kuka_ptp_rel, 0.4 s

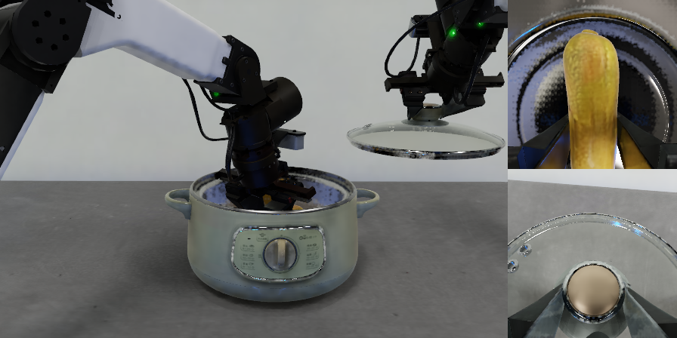R joints 6 86 75 -28 1 0, 444 -276 229, 75 3 -66, 5 -100 1, 46. L joints -43 122 101 -48 -1 0, 363 -37 69, 24 -22 -95, -68 -74 0, 33. Camera -334 -15 334, 97 1 -24, 1 -100 0

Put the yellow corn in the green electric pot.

R: GRIP(0.7)
L: PTP_REL {A1 -0.02, A2 0.13, A3 0.20, A4 -0.13, A5 0.12, A6 0.11}
L: GRIP(52.0)
